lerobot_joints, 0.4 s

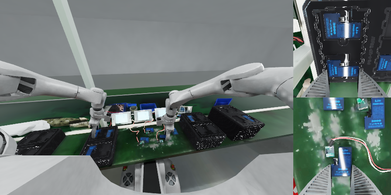R joints 10 -33 -125 -100 52 -52 29, 210 -144 26, 1 0 -100, 100 -4 1, 48. L joints -20 56 135 -105 -15 55 -59, 205 432 94, -5 33 -94, -99 -15 0, 71. Base. Camera -240 25 654, 88 -1 -48, -1 -100 0
{"right_j1.pos": 10.2, "right_j2.pos": -32.8, "right_j3.pos": -124.6, "right_j4.pos": -100.4, "right_j5.pos": 52.4, "right_j6.pos": -52.1, "right_j7.pos": 28.9, "right_grip.pos": 40, "left_j1.pos": -20.3, "left_j2.pos": 56.2, "left_j3.pos": 134.7, "left_j4.pos": -104.7, "left_j5.pos": -14.6, "left_j6.pos": 55.1, "left_j7.pos": -58.7, "left_grip.pos": 59, "forward.pos": 0.0, "left.pos": 0.0, "turn_left.pos": 0.0}

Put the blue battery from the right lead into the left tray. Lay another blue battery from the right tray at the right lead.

{"right_j1.pos": 9.3, "right_j2.pos": -32.6, "right_j3.pos": -124.6, "right_j4.pos": -99.8, "right_j5.pos": 52.3, "right_j6.pos": -51.6, "right_j7.pos": 28.6, "right_grip.pos": 34, "left_j1.pos": -19.1, "left_j2.pos": 55.9, "left_j3.pos": 134.3, "left_j4.pos": -104.0, "left_j5.pos": -14.7, "left_j6.pos": 54.9, "left_j7.pos": -57.9, "left_grip.pos": 54, "forward.pos": -0.1, "left.pos": 0.1, "turn_left.pos": 0.0}
